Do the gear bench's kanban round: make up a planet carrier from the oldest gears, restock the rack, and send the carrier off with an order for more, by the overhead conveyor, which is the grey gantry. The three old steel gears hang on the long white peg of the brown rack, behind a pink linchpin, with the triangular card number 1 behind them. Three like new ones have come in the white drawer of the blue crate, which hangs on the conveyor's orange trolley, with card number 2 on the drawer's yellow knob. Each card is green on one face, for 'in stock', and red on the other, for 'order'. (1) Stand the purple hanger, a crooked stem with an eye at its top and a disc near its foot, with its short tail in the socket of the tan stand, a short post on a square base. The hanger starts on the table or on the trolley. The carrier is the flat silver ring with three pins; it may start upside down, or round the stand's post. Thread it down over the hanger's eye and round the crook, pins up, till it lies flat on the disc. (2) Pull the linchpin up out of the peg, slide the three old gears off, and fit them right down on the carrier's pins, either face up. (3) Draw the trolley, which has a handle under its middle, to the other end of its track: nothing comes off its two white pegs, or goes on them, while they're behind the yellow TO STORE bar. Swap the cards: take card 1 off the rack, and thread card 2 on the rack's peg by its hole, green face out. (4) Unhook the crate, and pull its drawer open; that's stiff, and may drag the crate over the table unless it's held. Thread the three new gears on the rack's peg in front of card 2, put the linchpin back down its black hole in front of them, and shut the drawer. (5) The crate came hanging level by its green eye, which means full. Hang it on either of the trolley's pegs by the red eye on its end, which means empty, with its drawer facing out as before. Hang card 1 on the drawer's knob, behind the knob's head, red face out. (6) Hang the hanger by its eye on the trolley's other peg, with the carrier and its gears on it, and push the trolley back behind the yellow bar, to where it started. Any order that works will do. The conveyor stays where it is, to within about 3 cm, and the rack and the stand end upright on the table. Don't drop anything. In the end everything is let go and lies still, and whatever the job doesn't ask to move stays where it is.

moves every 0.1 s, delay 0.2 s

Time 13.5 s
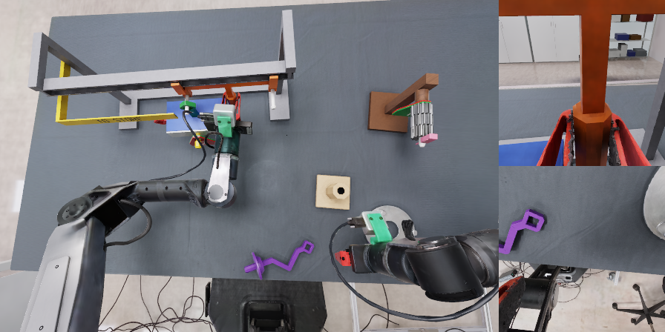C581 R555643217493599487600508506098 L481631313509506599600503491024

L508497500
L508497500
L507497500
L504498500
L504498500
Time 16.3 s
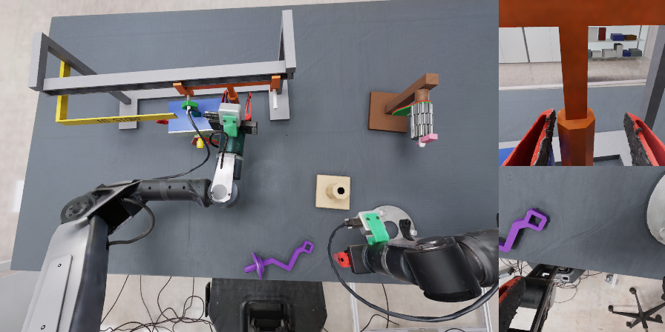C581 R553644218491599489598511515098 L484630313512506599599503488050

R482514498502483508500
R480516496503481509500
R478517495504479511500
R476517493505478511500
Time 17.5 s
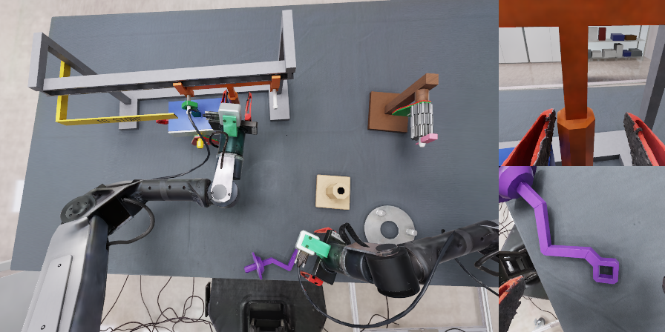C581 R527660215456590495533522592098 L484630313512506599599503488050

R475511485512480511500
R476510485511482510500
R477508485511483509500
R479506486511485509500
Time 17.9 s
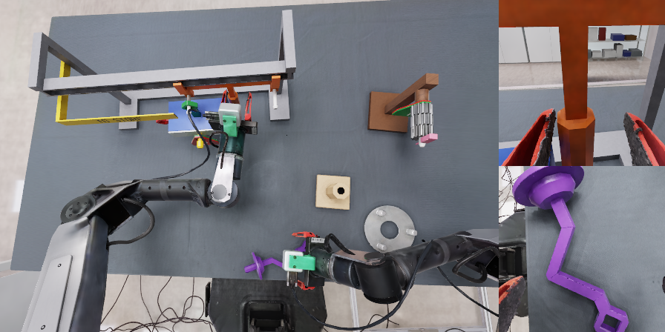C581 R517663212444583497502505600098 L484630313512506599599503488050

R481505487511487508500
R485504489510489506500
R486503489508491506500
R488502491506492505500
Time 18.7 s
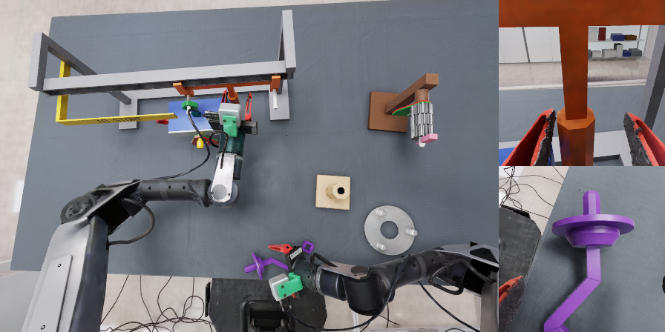C581 R507665206433574500475477594098 L484630313512506599599503488050

R498500499
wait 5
R495508502499500499500
R484523504498498498500
R480526503498498498500
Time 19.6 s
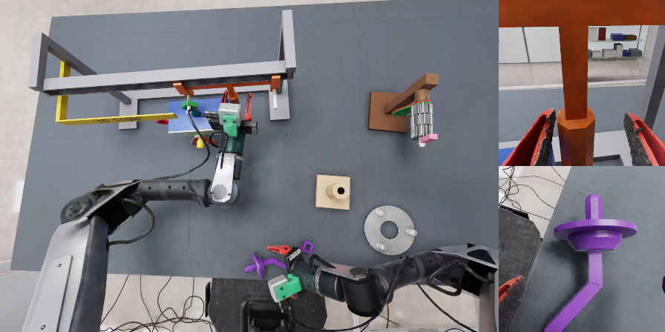C581 R506666206433574500475477594098 L484630313512506599599503488050

R485514498
R493502496
R498499497
hold
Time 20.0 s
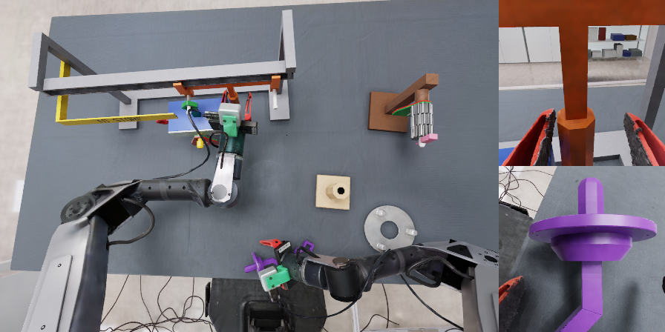C581 R501673208434575498473479594098 L484630313512506599599503488050

hold
R500499499500499501460
R500499499500499500460
R501500499499500500460
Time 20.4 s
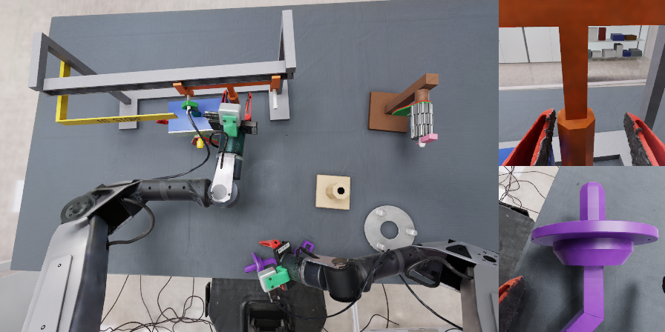C581 R501673207434575498472478594084 L484630313512506599599503488050

R501500500500500500460
R501501501500500500460
R500500501500500500463
R500500500500500500479
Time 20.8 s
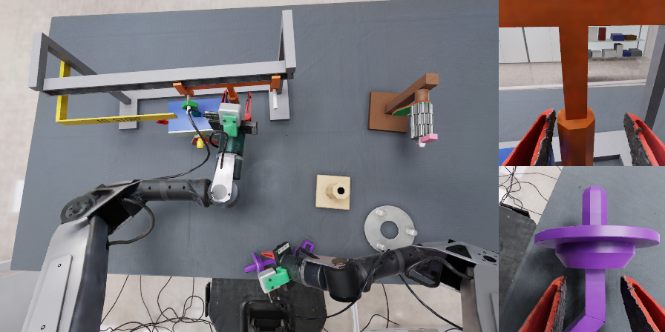C581 R501673207434575497472479594021 L484630313512506599599503488050

R501500500500500500487
R501500500500500500488
R501501500500500500488
hold
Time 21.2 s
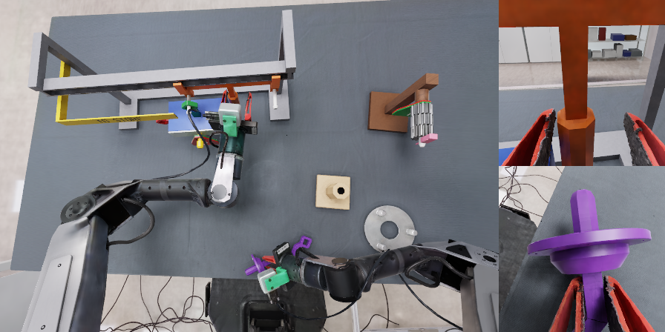C581 R501673207433574497472479594013 L484630313512506599599503488050

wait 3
R500497500
R500494500
R500492500
R498490500
R497473501
R497457502
R495465504502499502490
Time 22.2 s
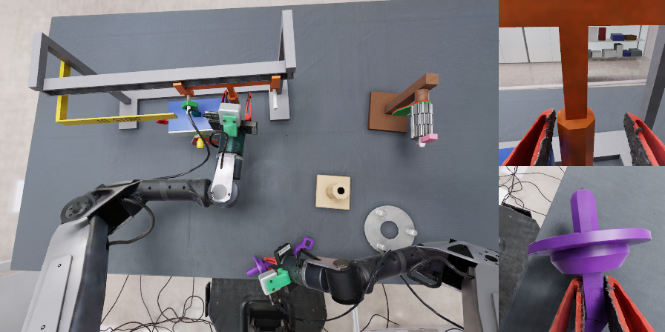C581 R503670206435576496473481594013 L484630313512506599599503488050

R494483505503498503490
R496495502
R498498501
R497498500
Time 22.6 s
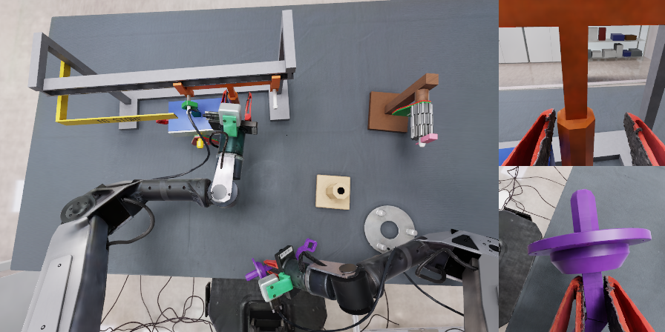C581 R502661207434575497472479594013 L484630313512506599599503488050

R497498500
R498498500
R498498500
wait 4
R502500503502500500490
R506499510507498499490
R514497520515496498490
R522494530523494496490
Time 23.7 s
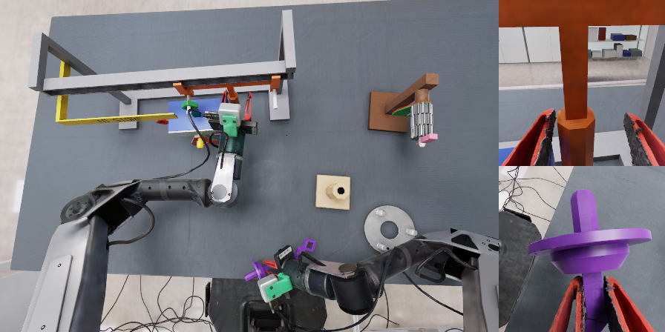C581 R501661208433574498470476592013 L484630313512506599599503488050

R529492538528494494490
R534487543531493493490
R539483545533492491490
R542478547535492488490
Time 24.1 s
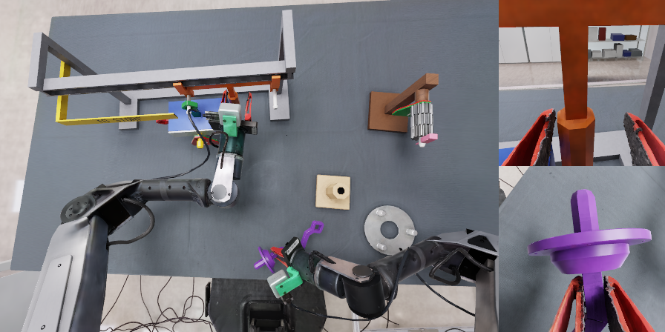C581 R509657220436575518458447573013 L484630313512506599599503488050

R544474545535493486490
R542470541533494486490
R541469536531496485490
R538470531527497485490
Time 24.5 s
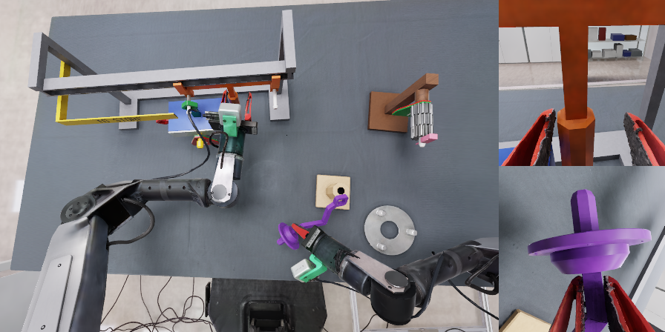C581 R524647237444570545439429534012 L484630313512506599599503488050

R531473524522498488490
R525477519517499490490
R518486511510500493490
R509493506505501497490
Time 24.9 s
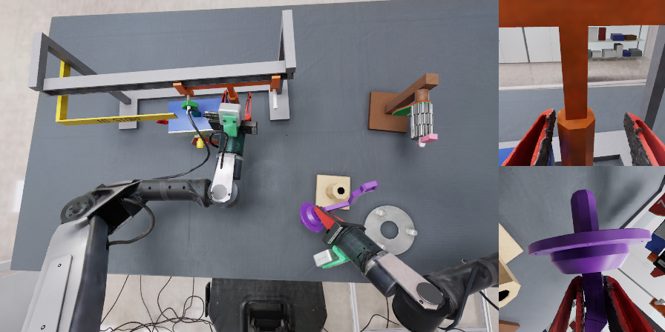C581 R535637246453561563426434508012 L484630313512506599599503488050

R505497503
R503498501
R503499500
R503499500
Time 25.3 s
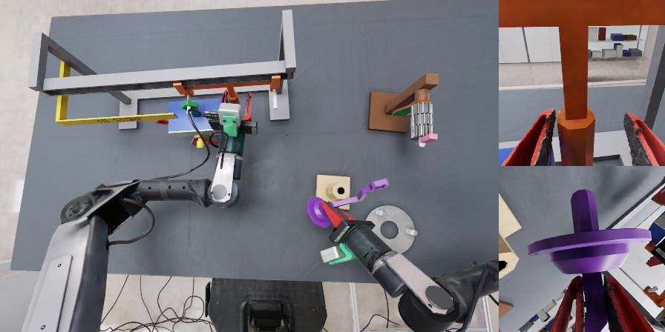C581 R536636248454560565424435506012 L484630313512506599599503488050

R503499500
R502499500
hold
hold
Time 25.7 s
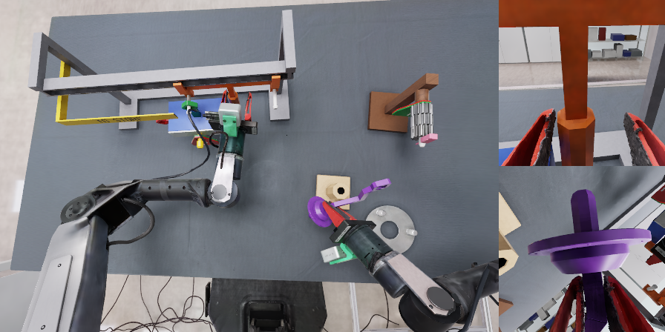C581 R537635248455560566424435506012 L484630313512506599599503488050

R502500501501499499490
R504501502505496496490
R508503504511493491490
R513507503514490486490
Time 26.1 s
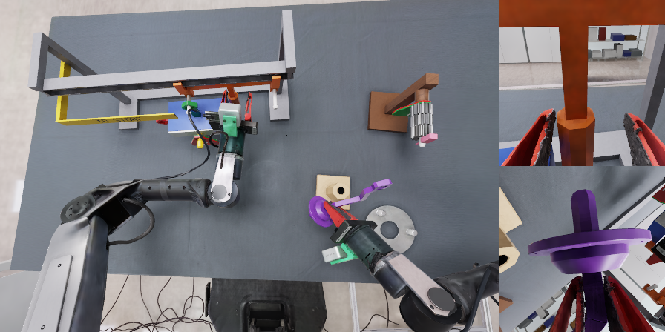C581 R537634248454558567422437501012 L484630313512506599599503488050

R517510501515488482490
R520511499516488480490
R520511498516488479490
R518511496514489480490
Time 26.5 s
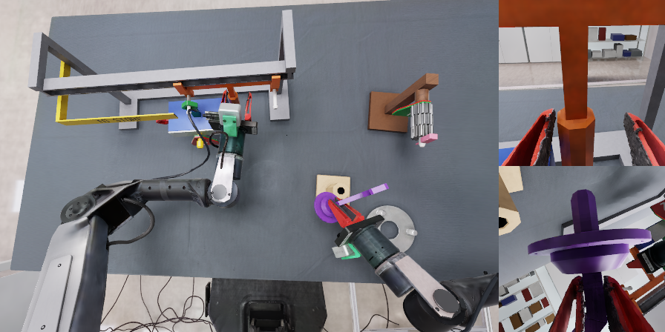C581 R541635250454551573412461472012 L484630313512506599599503488050

R515509495511492484490
R510508496506495490490
R505506497501498496490
R503503499
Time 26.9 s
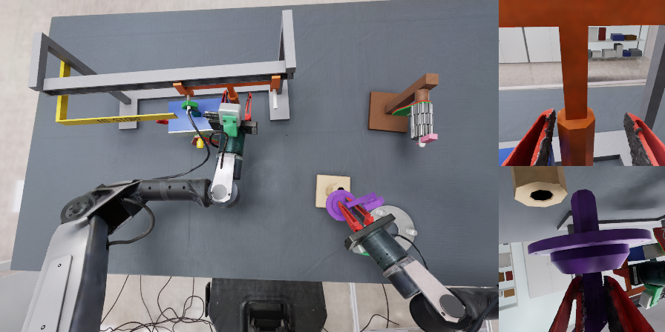C581 R546637248455549575411487456012 L484630313512506599599503488050

hold
hold
hold
hold
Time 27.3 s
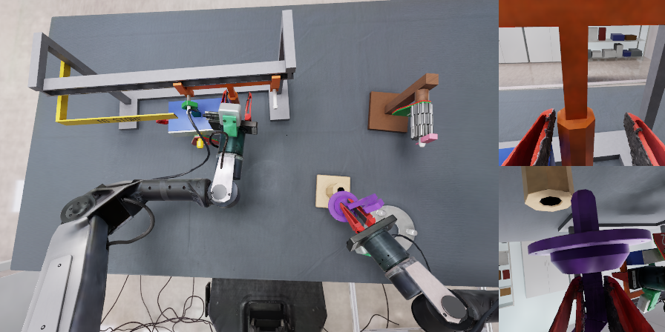C581 R547638248456549575411488456012 L484630313512506599599503488050

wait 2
R503501509502500501490
R509502526504501501490
R513502532505502500490
R509498522504501499490
R503496509
R500497502
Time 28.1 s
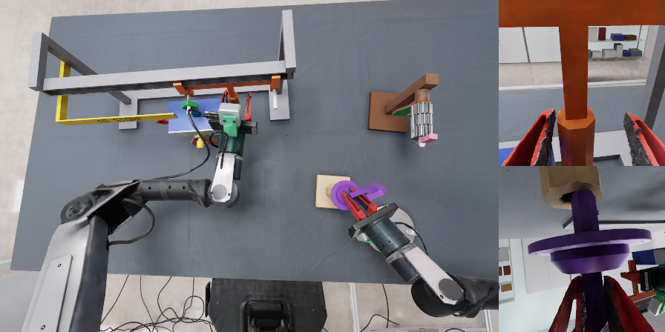C581 R550640256456546577411490456012 L484630313512506599599503488050

R500498501
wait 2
R500500501
R500501500
R500502500
R500503500
R499504499
R499504500
R499504499500500501490
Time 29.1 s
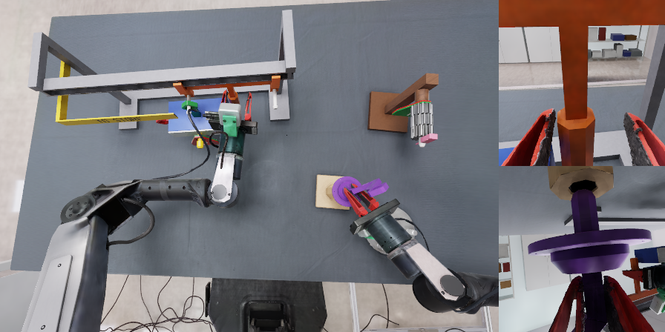C581 R550639257456545578411490455012 L484630313512506599599503488050

R499504499
R498505499
R498505499
R498504499
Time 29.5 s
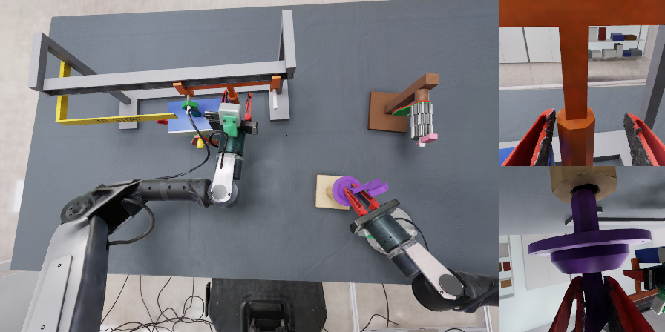C581 R551640257456545578411490456012 L484630313512506599599503488050

R498504499
R498504499
R499504499
R499504499
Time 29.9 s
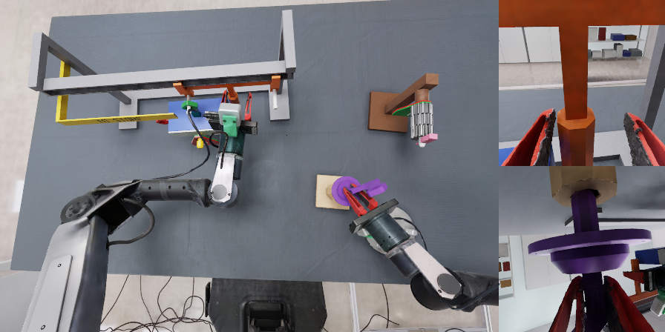C581 R550641257456545578411490455012 L484630313512506599599503488050

R499503499
R499503499
R499503499
R499502499
R500502499
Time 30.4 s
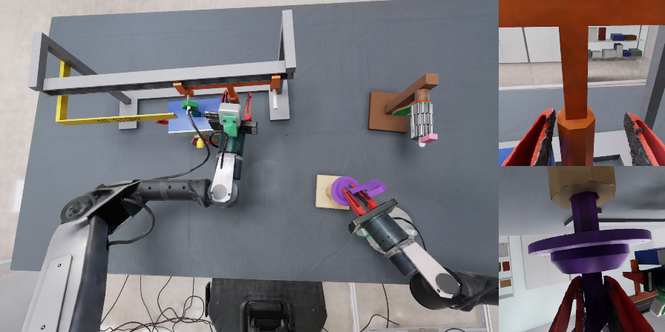C581 R550641257456545578411490455012 L484630313512506599599503488050

hold
hold
R501508500
R501521500
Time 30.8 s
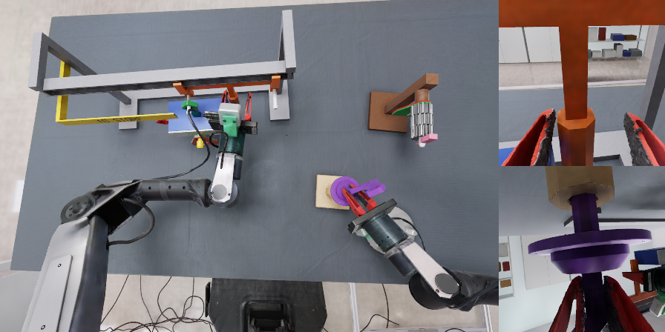C581 R550641257455544578411490455012 L484630313512506599599503488050

R501526499
R500517498
R500507497
R501506498
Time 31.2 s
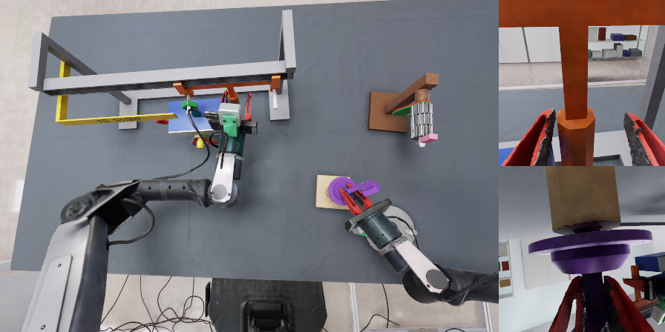C581 R550647257455543578411490455012 L484630313512506599599503488050

R501505498
R501505498
R501505498
R501504498
R501504498
R501504498
R501503498
R500503499
R500502499
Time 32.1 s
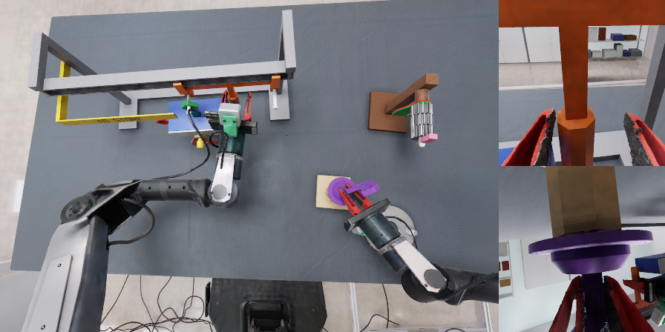C581 R550648257455544578411490455012 L484630313512506599599503488050

hold
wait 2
R500499500501499500524
R500499500501499500524
R500497502501500500518
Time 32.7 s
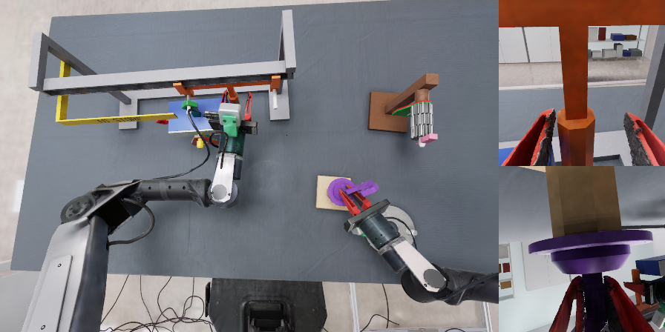C581 R550649256455545577411489455017 L484630313512506599599503488050

R499493504
R499493504503499501500
R499495504
R500496503
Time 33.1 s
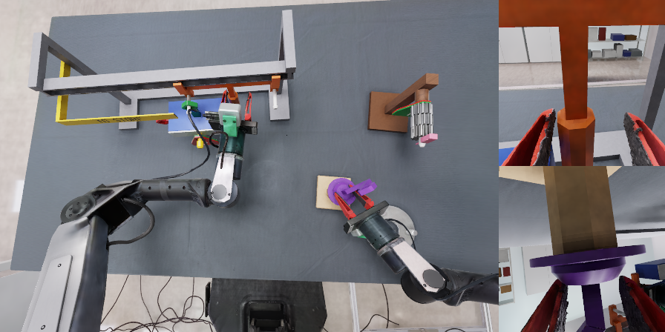C581 R550650256455546577411488455035 L484630313512506599599503488050

R501498502
hold
hold
hold
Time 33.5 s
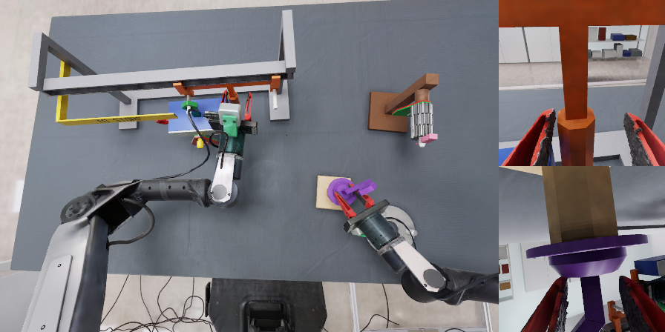C581 R550649257455544577412489455035 L484630313512506599599503488050

R512503492495502498500
R538507473485507494500
R557507454478511490500
R555505457481510490500
R532503475490505494500
R513501491497502497500
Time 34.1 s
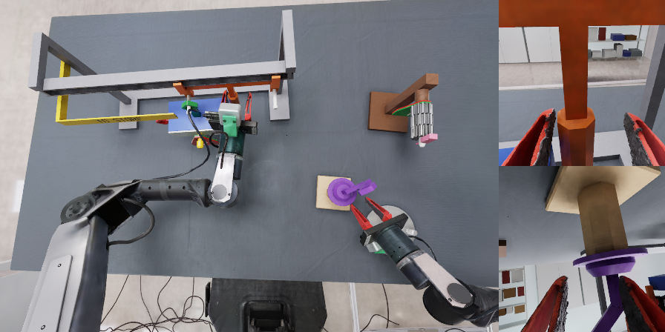C581 R565651244467564569407487467035 L484630313512506599599503488050

R502501496
R499501496
R499502497
R499502497
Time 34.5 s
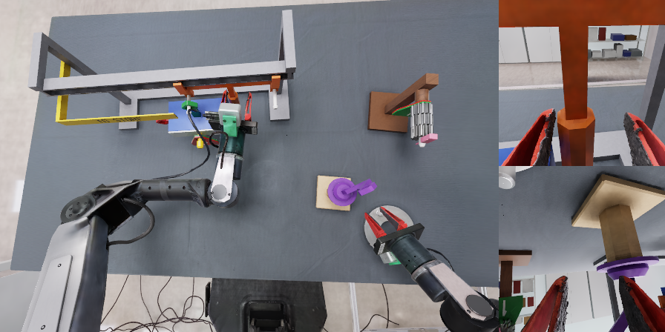C581 R568651243469566568406489469035 L484630313512506599599503488050

R499501498
hold
hold
hold
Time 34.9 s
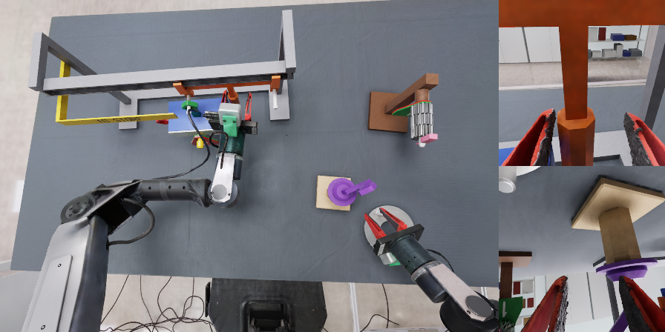C581 R568651242469567568406489469035 L484630313512506599599503488050

hold
R507505497497500498500
R527517488491500493500
R553526479485502488500
R577528471482506485500
R584520467481508486500
R576511468484508488500
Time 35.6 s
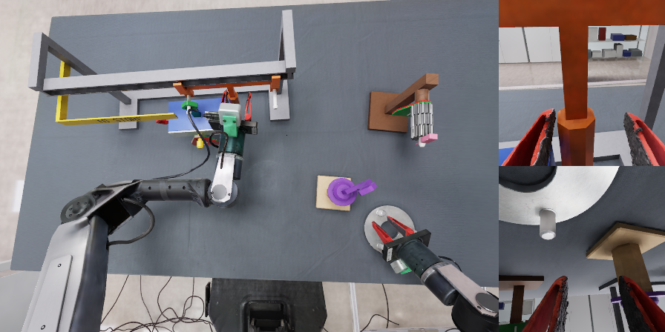C581 R582660234478581554405493471035 L484630313512506599599503488050

R555502479491507491500
R528499491496504495500
R510499497
R502499501
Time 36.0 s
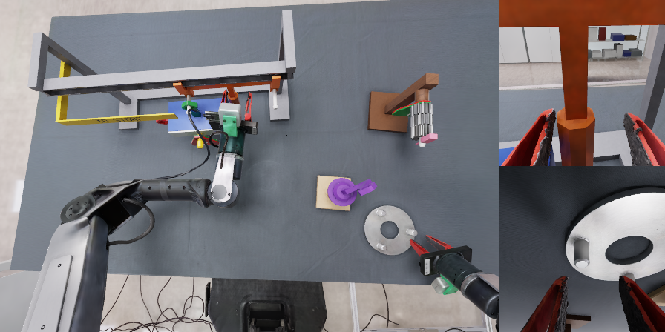C581 R602663224491591541402500479035 L484630313512506599599503488050

R502500502
R502499502
R502499502
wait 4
R500511507501500500500
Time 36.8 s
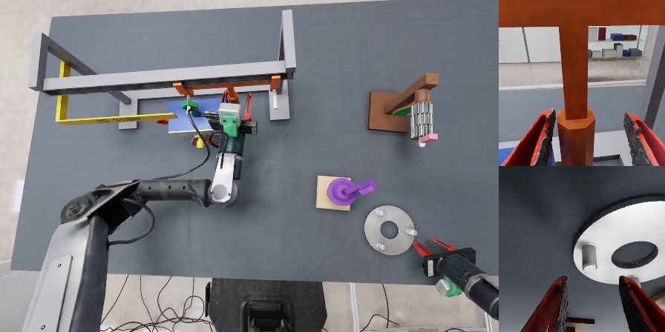C581 R603663224491591540402500479035 L484630313512506599599503488050

R499531518503501499500
R493538521
R486526510
R489520504
R488517501498500503500
